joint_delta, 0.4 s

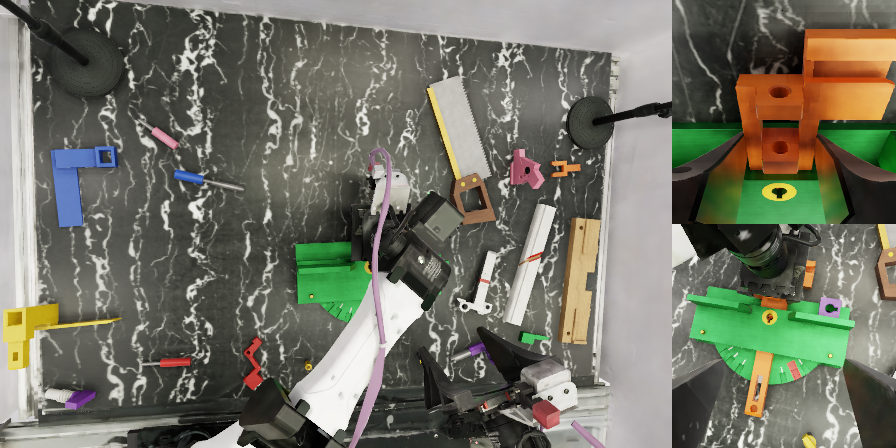R joints 51 69 67 -36 28 27, 263 -82 244, 80 24 -54, 23 -97 -9, 91. L joints -40 145 133 -70 -7 -42, 382 -14 24, 18 0 -98, 5 -100 1, 48. Camera 458 179 723, -6 -18 -98, 2 -98 18

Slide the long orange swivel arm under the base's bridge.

L503505509496501505496
